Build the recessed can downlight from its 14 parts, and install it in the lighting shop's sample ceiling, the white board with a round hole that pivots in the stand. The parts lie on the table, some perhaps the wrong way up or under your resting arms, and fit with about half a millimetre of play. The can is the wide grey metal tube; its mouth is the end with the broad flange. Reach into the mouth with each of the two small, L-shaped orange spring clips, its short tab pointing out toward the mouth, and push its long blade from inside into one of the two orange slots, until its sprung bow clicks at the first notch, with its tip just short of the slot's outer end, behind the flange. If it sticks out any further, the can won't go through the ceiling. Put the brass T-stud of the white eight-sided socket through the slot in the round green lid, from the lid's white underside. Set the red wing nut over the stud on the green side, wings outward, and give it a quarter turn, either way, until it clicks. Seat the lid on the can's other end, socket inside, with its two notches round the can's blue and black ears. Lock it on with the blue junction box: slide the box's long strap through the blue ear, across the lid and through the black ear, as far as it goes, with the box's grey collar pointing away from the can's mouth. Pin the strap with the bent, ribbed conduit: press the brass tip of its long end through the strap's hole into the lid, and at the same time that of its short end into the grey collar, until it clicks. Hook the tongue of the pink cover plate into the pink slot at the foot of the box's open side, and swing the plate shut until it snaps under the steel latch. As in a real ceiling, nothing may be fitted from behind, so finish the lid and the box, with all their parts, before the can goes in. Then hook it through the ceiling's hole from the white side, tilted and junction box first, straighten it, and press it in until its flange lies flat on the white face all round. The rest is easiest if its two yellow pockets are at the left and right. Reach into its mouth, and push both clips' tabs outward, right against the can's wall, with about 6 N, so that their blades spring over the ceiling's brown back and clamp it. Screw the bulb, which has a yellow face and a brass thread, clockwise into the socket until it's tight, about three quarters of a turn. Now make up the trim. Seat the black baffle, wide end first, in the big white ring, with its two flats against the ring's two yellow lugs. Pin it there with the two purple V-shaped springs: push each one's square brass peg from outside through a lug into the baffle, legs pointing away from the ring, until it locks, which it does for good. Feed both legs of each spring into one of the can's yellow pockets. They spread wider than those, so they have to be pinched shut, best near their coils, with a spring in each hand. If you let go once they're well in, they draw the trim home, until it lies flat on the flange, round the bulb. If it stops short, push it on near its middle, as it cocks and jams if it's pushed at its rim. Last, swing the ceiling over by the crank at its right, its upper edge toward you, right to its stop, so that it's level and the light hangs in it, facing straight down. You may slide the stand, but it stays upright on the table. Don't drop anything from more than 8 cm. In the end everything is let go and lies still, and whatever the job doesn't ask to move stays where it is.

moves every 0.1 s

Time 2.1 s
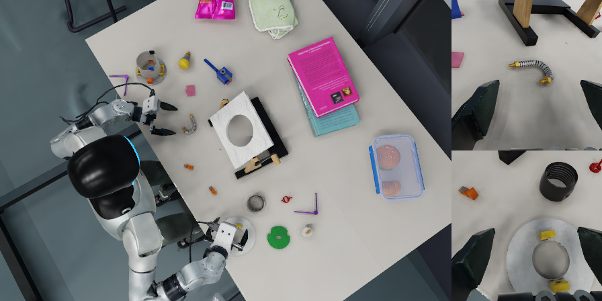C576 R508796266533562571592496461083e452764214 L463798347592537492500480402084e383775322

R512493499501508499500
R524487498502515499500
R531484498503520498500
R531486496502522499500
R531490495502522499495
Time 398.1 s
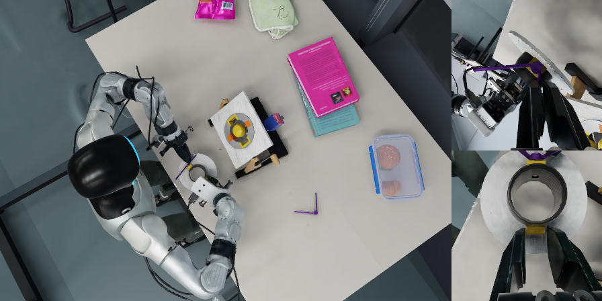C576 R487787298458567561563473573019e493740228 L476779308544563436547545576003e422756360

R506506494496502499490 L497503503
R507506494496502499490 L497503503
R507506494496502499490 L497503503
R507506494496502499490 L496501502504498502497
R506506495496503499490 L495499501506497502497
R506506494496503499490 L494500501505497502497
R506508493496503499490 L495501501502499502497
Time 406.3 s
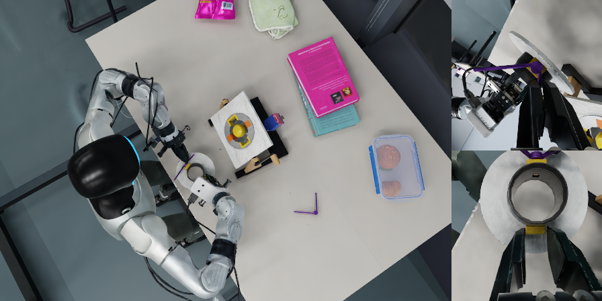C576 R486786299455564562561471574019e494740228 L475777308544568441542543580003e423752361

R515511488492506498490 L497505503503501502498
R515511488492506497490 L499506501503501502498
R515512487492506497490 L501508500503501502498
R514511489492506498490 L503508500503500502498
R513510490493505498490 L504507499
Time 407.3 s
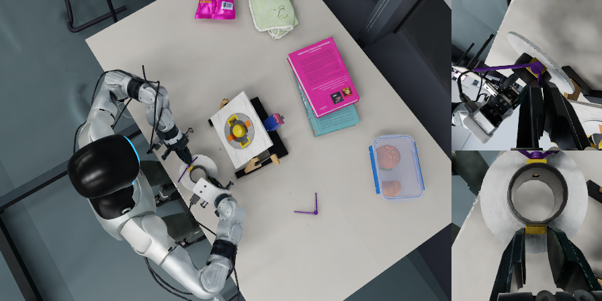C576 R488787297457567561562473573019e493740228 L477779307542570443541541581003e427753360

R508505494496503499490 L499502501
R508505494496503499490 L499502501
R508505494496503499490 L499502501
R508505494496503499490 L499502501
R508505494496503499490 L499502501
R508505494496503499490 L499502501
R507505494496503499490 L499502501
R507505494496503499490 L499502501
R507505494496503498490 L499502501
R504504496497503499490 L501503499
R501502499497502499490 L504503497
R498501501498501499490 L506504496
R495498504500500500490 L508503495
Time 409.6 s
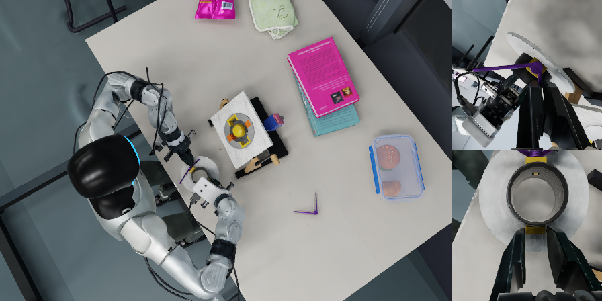C576 R489789296460570559564475573019e493740228 L478780307542571443542541581003e428753360

R499496500504497502490 L497496502
R502497499503498501490 L496497503
R504499497 L495498505
R506501496 L494499506
R506503495 L496500505
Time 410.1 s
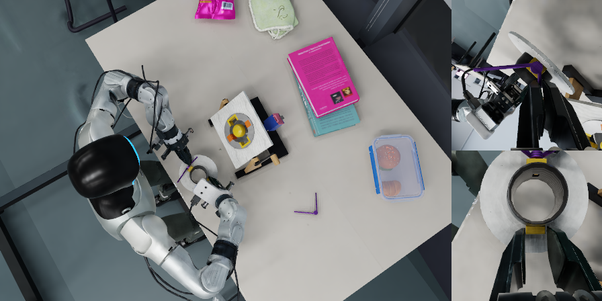C576 R488787297456565562561472574019e493741228 L477778307543569442542542580003e426753360

R506503495497502499490 L497501504
R507504494496503499490 L497502503
R506505494496503499490 L498502503
R507505494496502499490 L498502503
R507505494496502499490 L498502503
R507505494496503499490 L498502503
R507505494496503499490 L498502503
R507505494496503499490 L498502503
R507505493496503499490 L498502503
R507505493496503499490 L498502503
R507505493496503499490 L498502503
R507504494496502499490 L498502503
R507505493496502499490 L496501504
R507505493496503499490 L493500506502499501498
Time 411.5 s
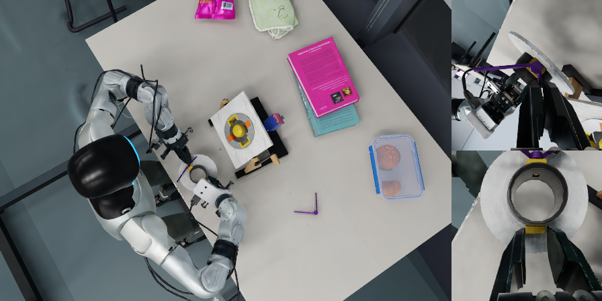C576 R488787297455565562561471574019e493741228 L477778307543569442542542581003e425752361

R507505493496503499490 L491499507503499501498
R508506493495503499490 L490499507503500501498
R510508492494504498490 L493501506503500502498
R512509490493505498490 L495502504502500502498
R512510489493505498490 L495503504502501502498
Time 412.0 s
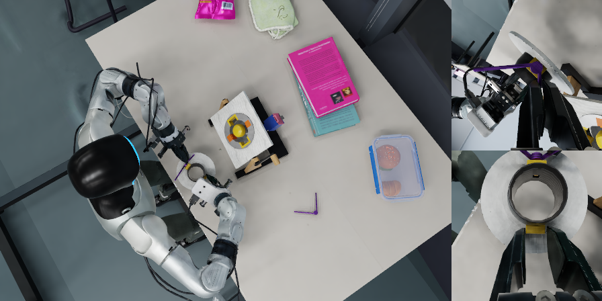C576 R486786299454562563560470574019e494741229 L475777308544569443541541581003e423751361

R513510489493505498490 L496504504
R513510489493505498490 L496504504
R513510489493505498490 L496504504
R513510489493505498490 L496504504
R513510489493505498490 L496504504
R513510489493505498490 L497504504
R513511489492505498490 L497504504503500502498
R513510490493505498490 L497504504
R513510489493505498490 L496504504
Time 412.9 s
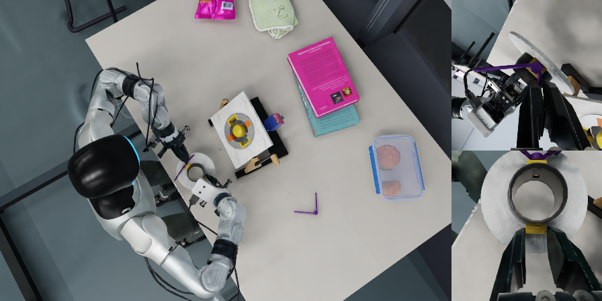C576 R486785299453562563560470574019e494741228 L475777308544569443541541581003e424751361

R513510489492505498490 L496504504
R513510489492505498490 L496504504
R513511489493505498490 L496502503504500502498
R513511490493505498490 L495501502505500503498
R513511489493505498490 L494501501504500503498
R513512489492505498490 L495502501503500503497
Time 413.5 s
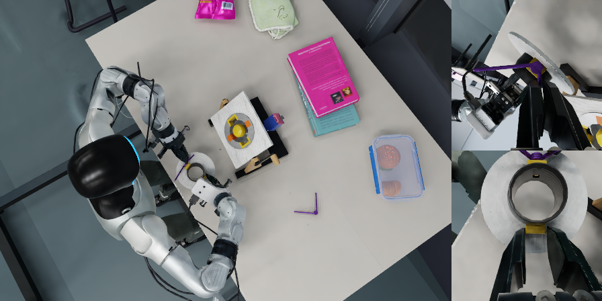C576 R486785299453562563559469574019e494741229 L475776308543572445540539583003e424749362

R513512489492505498490 L495503502502501502497
R513512489492505498490 L495503502
R513512489492505498490 L496503502
R514512489492506498490 L496503502
R514512489492506498490 L496503502
R514512489492506498490 L496503502
R514512489492506498490 L496503502
R514512489492506498490 L496503502
R514512489492506498490 L496503502
R514512489492506498490 L496503502
R514512489492506498490 L496503502
R514512489492506498490 L494502504
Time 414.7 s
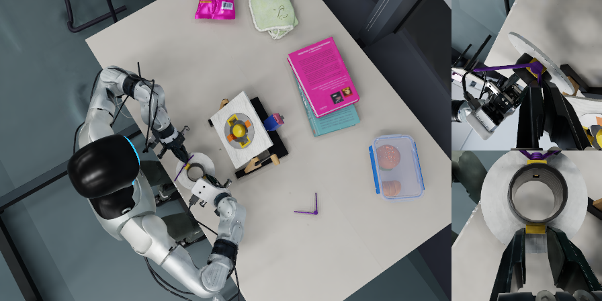C576 R486785299453562563559469574019e494741229 L475776308543572445540539583003e425749362

R514511489492506498490 L492500505
R514512489492506497490 L490500506501501500497
R515513488491506497490 L489500507
R516514487491506497490 L491501506
R518515487490507497490 L493502505503502501497
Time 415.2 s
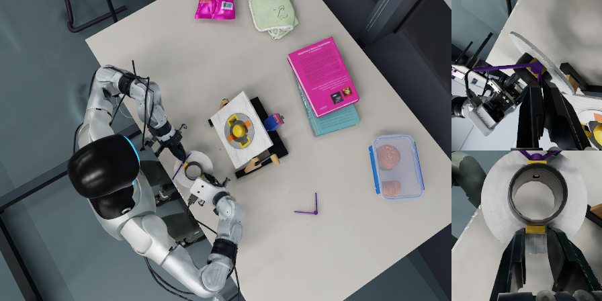C576 R485784300451560564558468575019e494741229 L473775309544570444540540582003e422748362

R519516486489507497490 L496505503502501501497
R519517486489508497490 L499506501
R519517486489508497490 L501507500503501502498
R518516486490507497490 L502506499502501502498
R517514486491507497490 L502506497
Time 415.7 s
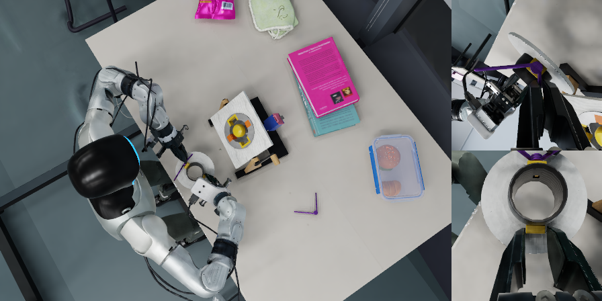C576 R486785299452561563559469575019e494741229 L474776309544571445540539583003e423749362

R515513487491506497490 L503505497
R514512489492506497490 L502504498
R513511490493505498490 L500503499
R512510491494505498490
R512510491494505498490
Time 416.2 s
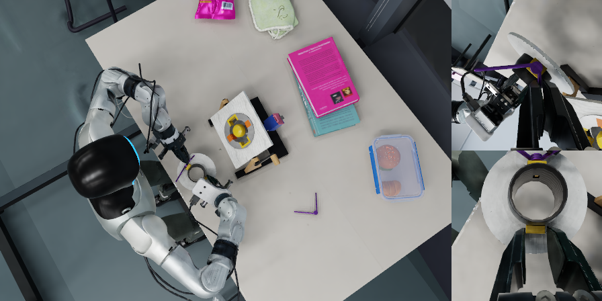C576 R487786298454563562560470574019e493741228 L475777308543572445540539583003e425750361

R511510491494505498490
R511510491494505498490
R511510491494505498490
R511510491493504498490
R511510491493504498490
R512510491494505498490
R511510491494505498490
R511509491494505498490
R511509491494505498490
R511509491494504498490
R507507494495504498490 L502502498
R503505497496503499490 L505503496
R499503500497502499490 L507504494
R494499504499501500490 L509503494
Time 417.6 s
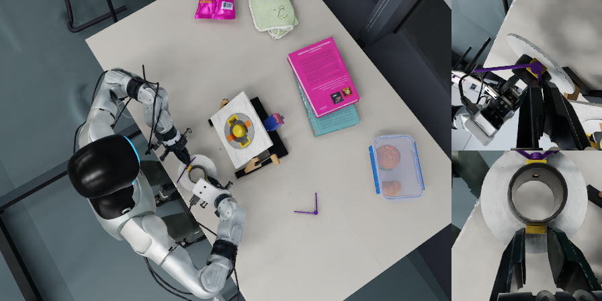C576 R487787297456566561561473574019e493741228 L476779307541573446541538583003e427751361

R490495507502499500490 L511501493
R486492510504498501490 L513500491498499498497
R486490511505496502490 L511498492497498498497
R485488511507495503490 L510496493496498498497
R485487512508494503490 L509494494496498498497
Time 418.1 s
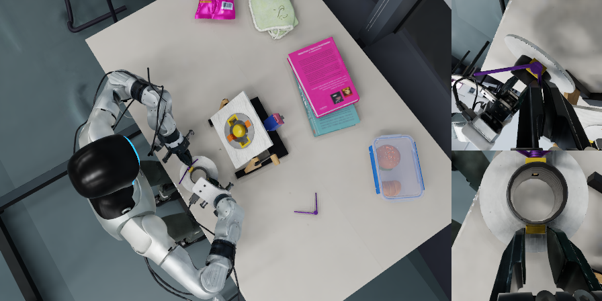C576 R488789296460570559564475573019e493740228 L477781307540575448541536584003e429752360

R485486511508494503490 L508494494496498498497
R489488509508494503490 L504492496496498497497
R492489506508494503490 L501491499496498497497
R494490505508494503490 L498490500496499497497
R497493502506496503490 L497491501497499498497
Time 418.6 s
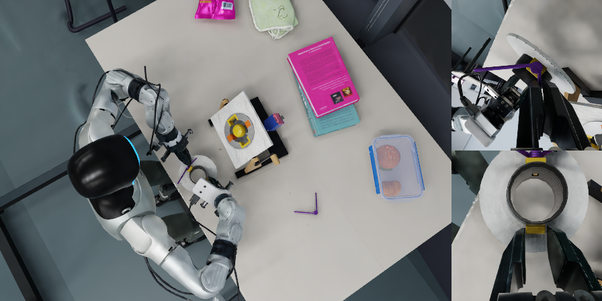C576 R488788297457567561562473574019e493741228 L476779307542573446541538583003e427751361

R500495500504497502490 L497494502
R503498498502498501490 L496496503
R505500496 L495497504
R507503494 L493497505
R508504493 L495498504
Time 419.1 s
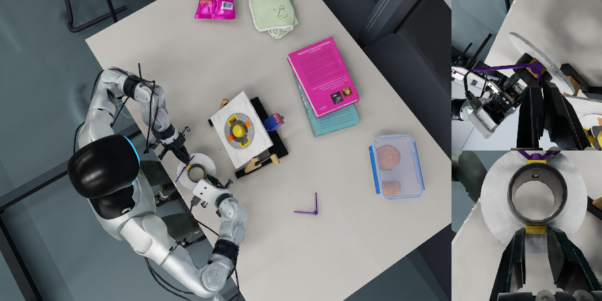C576 R487786298452561563559469575019e494742229 L475777308544571445541539583003e425750361

R508506493497502499490 L496500503
R509507492495503499490 L497502502
R509508492495503499490 L497502502
R509508492495503499490 L497502503
R509508492495504499490 L497502503
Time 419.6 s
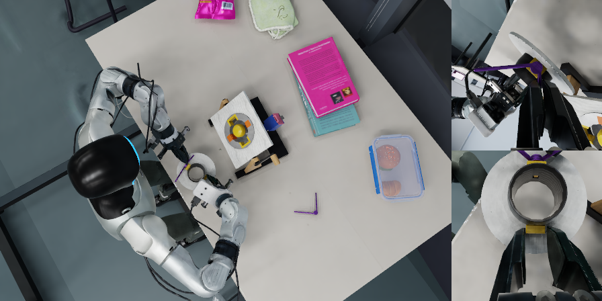C576 R487785298451559564558467575019e494742229 L475776308544570445541539582003e424750361

R509508492494504499490 L497502503
R509508492494504499490 L497502503
R509508492494504499490 L497502503
R509508492494503498490 L497502502
R509508492494503498490 L497502502
R509508492494503498490 L497502502
R509508492494503498490 L497502502
R509508492494503498490 L497502502
R509508492494504498490 L499503501
R509508492494504498490 L501504500
R509508492495503498490 L501503500501500501514
R508507493495503499490 L500502500500500501510
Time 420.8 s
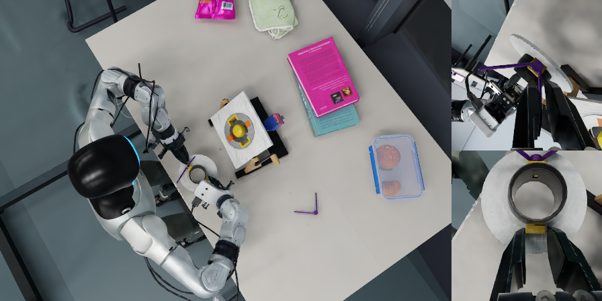C576 R488787297453562563559470575019e493742228 L475777308543572445541539583007e425750361

R505504496497502500490 L500501500500500501505
R495495504503498501490
R495495504503498501490
R497495504503499501490
R498497503 L500497501
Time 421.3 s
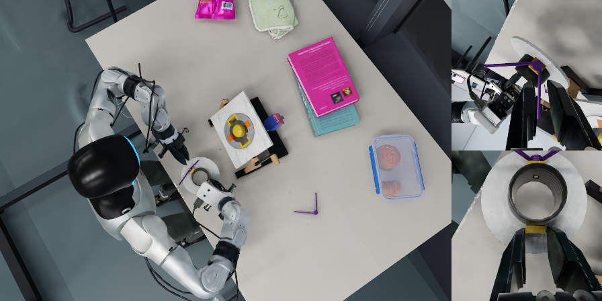C576 R490788295455565561561472574019e493742228 L475777308543572446541538583013e425750361

R498497503 L499495503
R498498502 L497493504
R499499502 L497492504
R500500501 L497492504
R500500501 L497493503
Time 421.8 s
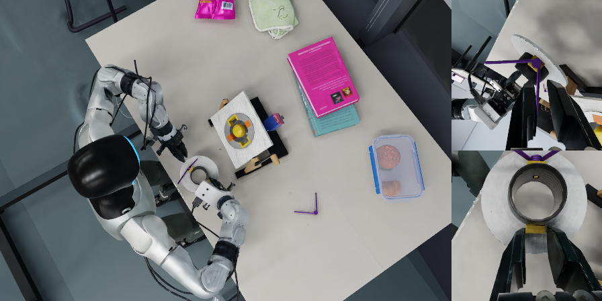C576 R489787296454564562561471574019e493742228 L473775310542572446540539583013e423748362

L499495502
L500497501
hold
hold
hold
hold
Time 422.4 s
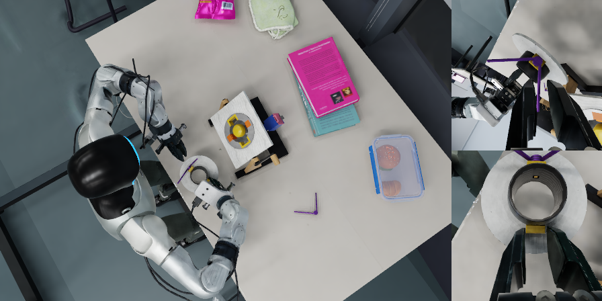C576 R489788297455564562561471574019e493742228 L473774310542572445541539583013e422747362

hold
hold
hold
R498493504497501505490 L501493504497503494512
R496486507495503510490 L502486509493506487512
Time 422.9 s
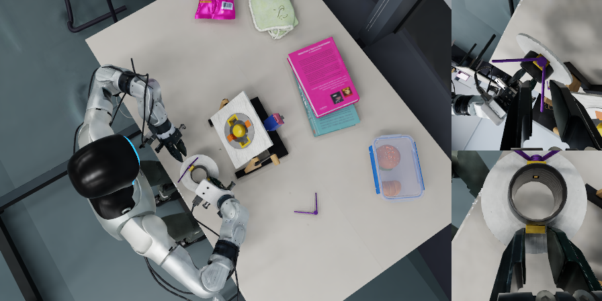C576 R489787297454564562561472574019e493741228 L473773310542570442543541581018e422748362

R493482509493505515490 L504482515493506482518
R492482508492506516490 L505478517493506480512
R492481509492506516490 L505477517493505480518
R492481509491506516490 L505478518492504481513e483515494
R492482509491506517490 L504480518492502482518e478508495
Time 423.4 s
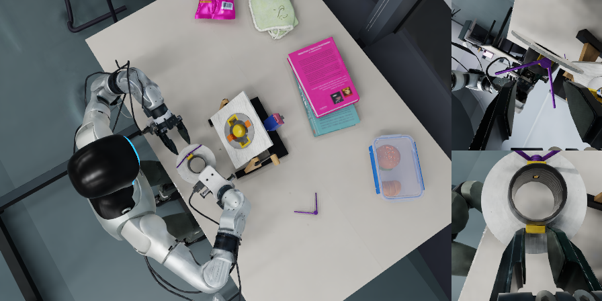C576 R486777302446559560572496569019e496739232 L473764316552545427561540568050e414759359

R492482508492506517490 L503480516492502481512
R492481508492506516490 L502478513490503480518
R493480508492505516490 L502478514490502480513
R492480509492505516490 L501479514489500481518e482504494
R493480509492506517490 L500479514488499482512e482502494
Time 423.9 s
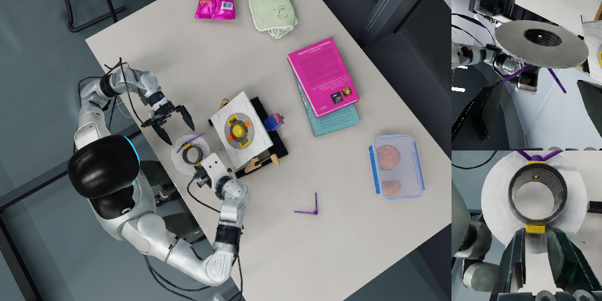C576 R483769306438553558575519563019e498737236 L473756321558518421572535560077e407763356

R497487506494505511490 L500485508493499488506
R500495503497503505490 L500492501497501493500
L499498499
R502499501
R501499501
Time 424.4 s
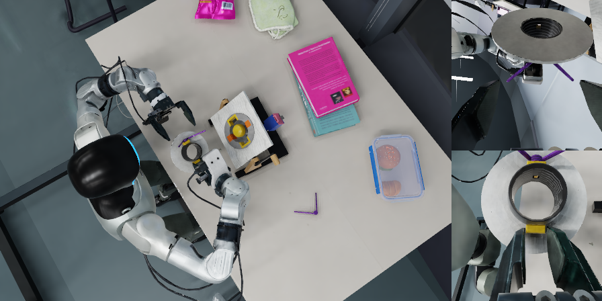C576 R481766307436551558575529559019e499736237 L473752324560506420575530558082e404762355

R501499501 L500502499
L500502499
L500502498
hold
hold
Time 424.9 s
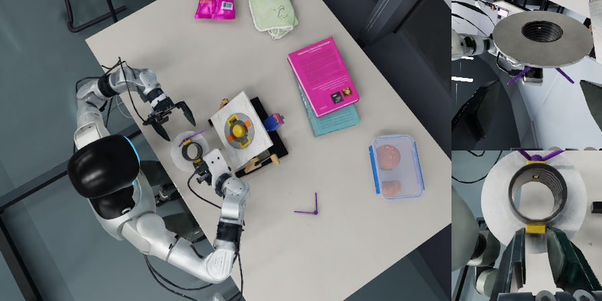C576 R482766308436550558576529559019e499736238 L473753323559507420575530558082e404763355

hold
hold
L504503498498502500500
L507505497497505500500
L507504498498505500500
L506504497e502490506
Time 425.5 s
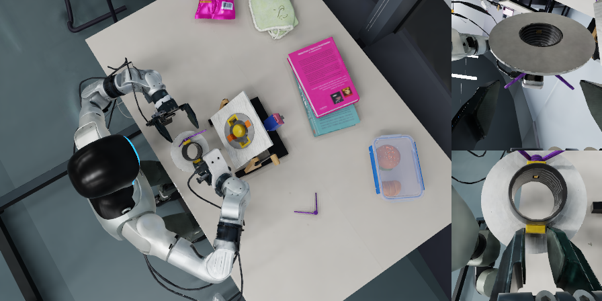C576 R482766308436550558576529559019e499736238 L475754322556506417578531555082e407763355

L505502495e498488506
L505499493
L503496494
L503497495
L503497493e500492504
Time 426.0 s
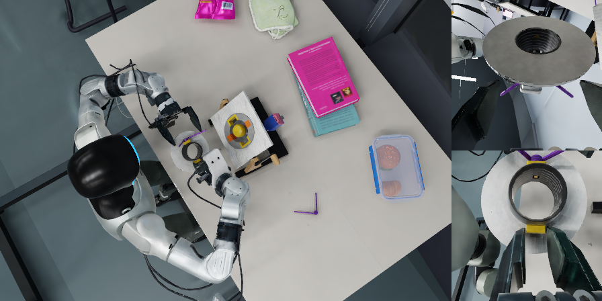C576 R482766308436550558576529559019e499736238 L477755320556506417578531555082e407761357

L503497494e500490504
L501497496
L500496497
L500496499
L500496499
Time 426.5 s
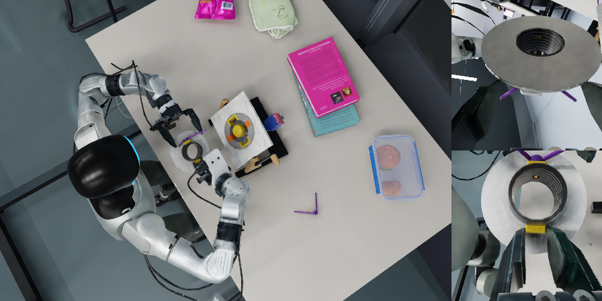C576 R482766308436550558576529559019e499736238 L478755319555506417578532554082e407759357

L500497500499500500460
L500499500500500500460
L500499500500500500460
L500500500500500500460
L500500500500500500464
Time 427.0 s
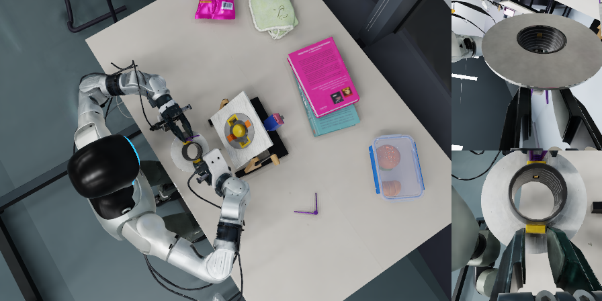C576 R482766308436550558576529559019e499736238 L478754319555505417578532554016e407759358

L500500500500500500481
L500500501500499500488
L500500501500499500488
L501500501500500500488
hold
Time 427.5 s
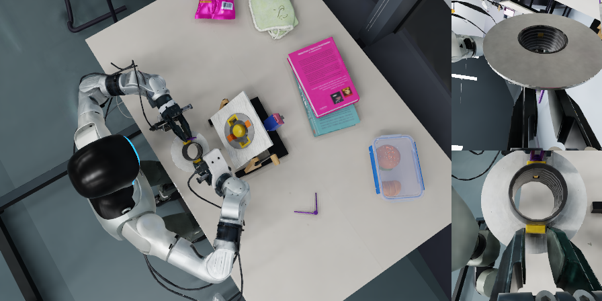C576 R482766308436550558576529559019e499736238 L478754319555505417578532554012e407759358

hold
hold
hold
R500500500500500500514
R500500499500500500512
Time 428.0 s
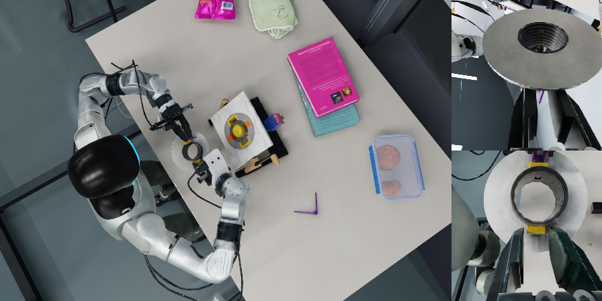C576 R482766308436550558576529559022e499736238 L478754319555505417578532554012e407759358

R501500500500500500508
hold
hold
hold
R509494492
R517488485
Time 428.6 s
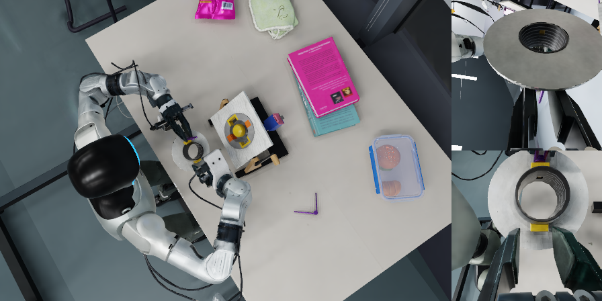C576 R482766307435550558575529559030e499736237 L478755319555505417578532554012e407759358

R524488482500504499500
R525491484499508498500
R525500488498514497500
R524507490498518497500
R524511492498520497505
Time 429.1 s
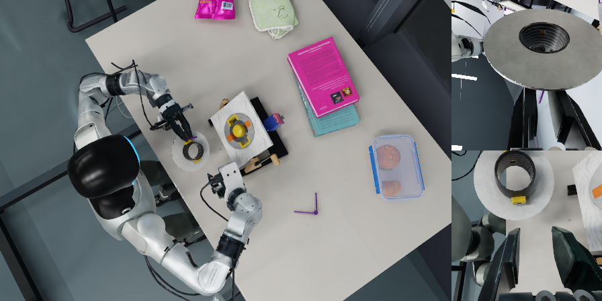C576 R495764299449554567586528543031e495732230 L478755319555505417578532554012e407759358

R523510493498520497505
R523510494498521497500
R524511493498521497500
R524511493498521497500
R525511493498521497500
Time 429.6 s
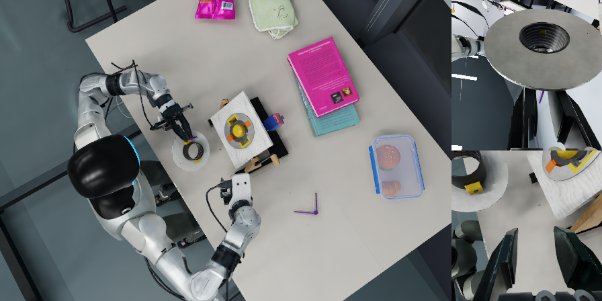C576 R506770296476559577596523513034e490730226 L478755319555505417578532554012e407759358

R524511492497522497506
R524512491497522497506
R524512491497522497505
R525513491497521497500
R525513490497521497500
